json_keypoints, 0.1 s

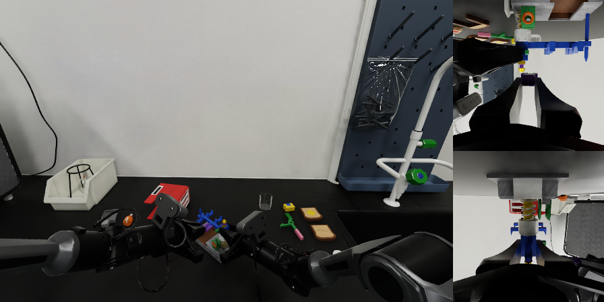R 474 -17 88, 69 72 -10, -72 69 0, 20. L 429 55 132, 67 -65 -35, 70 72 1, 13. Camera -1 -16 531, 92 0 -39, 0 -100 0
{"right": {"points": [391.2, -102.6, 99.6, 488.6, -30.6, 88.1, 459.8, -2.8, 88.2]}, "left": {"points": [348.4, 133.1, 173.7, 440.9, 66.9, 132.2, 417.7, 42.9, 132.0]}}

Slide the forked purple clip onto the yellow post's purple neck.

{"right": {"points": [391.3, -102.6, 99.7, 481.5, -23.6, 88.3, 467.1, -9.7, 88.4]}, "left": {"points": [351.2, 124.3, 172.7, 439.2, 54.6, 129.2, 425.5, 40.1, 129.1]}}
